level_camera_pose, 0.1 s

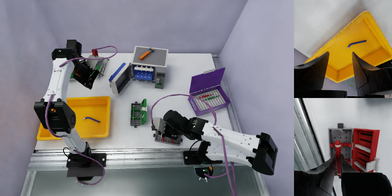R 109 878 277, -52 84 16, 19 -7 98, 9. L -303 750 509, 18 95 24, 78 1 -62, 50. Camera 956, 1 87 49, 100 -1 0
R527719319448584516519493598009 L424687377518595524578501438050

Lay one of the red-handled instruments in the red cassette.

R528725318457590511520497598000 L424688377518595524578501438051
